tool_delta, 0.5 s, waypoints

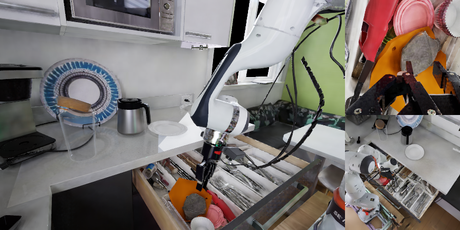R 128 441 519, -23 93 -27, -59 -36 -72, 36. Camera 378, 1 30 95, 100 -4 0

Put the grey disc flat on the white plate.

R489479550502501499501
